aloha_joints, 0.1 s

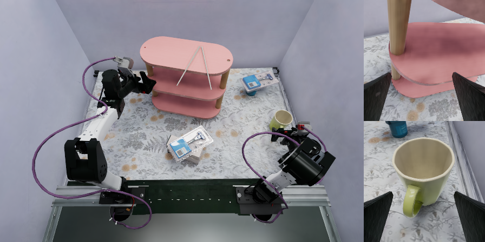R joints -49 91 11 68 -49 -7, 295 -455 79, 99 0 -11, 0 -100 -1, 91. L joints -3 87 64 11 29 -10, 460 198 255, 84 -52 -17, -47 -84 26, 91. Camera -172 16 949, 51 2 -86, 0 -100 -2
[-0.052, 1.520, 1.125, 0.197, 0.498, -0.168, 1.00, -0.858, 1.580, 0.201, 1.192, -0.852, -0.124, 1.00]

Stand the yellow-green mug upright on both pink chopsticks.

[-0.052, 1.520, 1.125, 0.197, 0.498, -0.168, 1.00, -0.790, 1.739, 0.243, 1.359, -0.766, -0.102, 1.00]
